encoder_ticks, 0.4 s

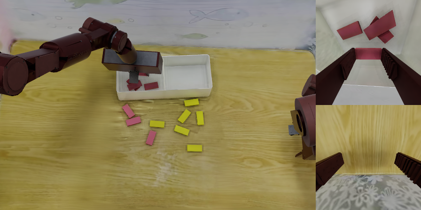R joints 38 107 -94 -107 36 -25 68, 374 -411 80, 0 1 -100, 100 -1 0, 92. L joints 165 -102 -104 -62 13 -32 -19, 589 62 43, 19 -12 -97, 9 99 -10, 44. Camera 67 -14 1143, 35 1 -94, 3 -100 0
2484,3264,976,828,2462,1765,2819,92,3924,891,861,1347,2199,1688,1827,44

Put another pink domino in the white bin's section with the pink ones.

2484,3261,974,829,2461,1764,2817,92,3929,889,865,1351,2194,1693,1829,37
